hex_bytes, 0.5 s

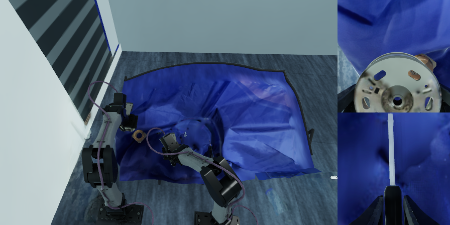R 30 962 402, -11 88 45, 98 1 21, 20. L -205 849 511, 3 94 35, 99 0 -10, 77. Camera 1011, 2 82 57, 100 -2 0

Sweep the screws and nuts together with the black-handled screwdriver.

7878018B87F38BD7F1FFF800800800800800800981
